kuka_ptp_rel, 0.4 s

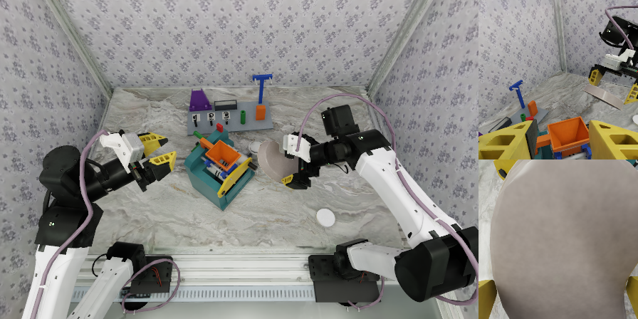R joints 15 72 62 -54 -38 -62, 248 -132 214, 18 68 -71, 98 -12 14, 93. L joints -8 34 49 -20 47 9, 194 157 379, 58 -81 -7, -81 -58 -9, 36. Camera -112 -3 855, 50 1 -86, 0 -100 -1

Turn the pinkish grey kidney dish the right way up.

R: PTP_REL {A1 1.75, A2 5.29, A3 7.29, A4 11.78, A5 -10.67, A6 16.96}
R: GRIP(85.8)
L: GRIP(36.2)
